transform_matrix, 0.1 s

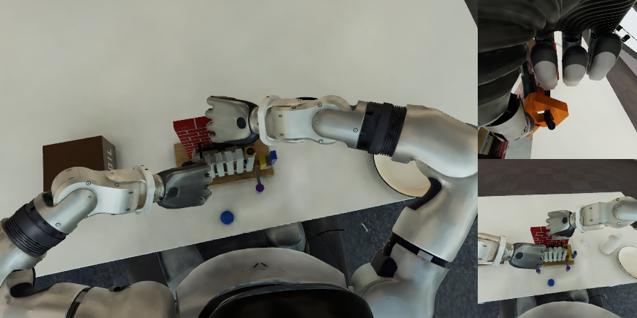R 297 20 196, 40 -7 -92, -5 -100 6, 16, tips -4 -76 135, -6 -106 135, 3 -76 82, 19 -75 79, 34 -83 75. L 209 109 163, 49 13 -86, -17 -96 -24, 42, tips -13 70 134, -13 125 132, 1 81 78, 15 83 79, 31 83 74. Camera 83 26 718, 28 -2 -96, -8 -100 0
right matrix: 0.917 -0.051 0.396 0.297 -0.025 -0.997 -0.072 0.020 0.399 0.056 -0.915 0.196; gripper: 0.016; thumb: -0.004 -0.076 0.135; index: -0.006 -0.106 0.135; middle: 0.003 -0.076 0.082; ring: 0.019 -0.075 0.079; little: 0.034 -0.083 0.075
left matrix: 0.855 -0.169 0.490 0.209 -0.262 -0.957 0.126 0.109 0.448 -0.236 -0.863 0.163; gripper: 0.042; thumb: -0.013 0.070 0.134; index: -0.013 0.125 0.132; middle: 0.001 0.081 0.078; ring: 0.015 0.083 0.079; little: 0.031 0.083 0.074

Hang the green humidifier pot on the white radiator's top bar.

right gripper: 0.021; thumb: -0.004 -0.076 0.134; index: -0.006 -0.105 0.135
left matrix: 0.819 -0.105 0.565 0.201 -0.170 -0.983 0.063 0.057 0.549 -0.148 -0.823 0.144; gripper: 0.027
